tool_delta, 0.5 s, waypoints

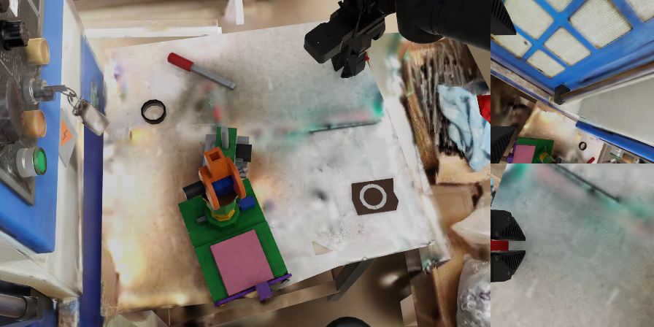R 193 1026 606, 0 100 0, -63 0 78, 13. L -209 511 -73, -32 84 44, 81 0 59, 108. Camera 1039, 0 93 37, 100 0 0

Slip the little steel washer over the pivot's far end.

R535488444498516493487 L500500500500500500501
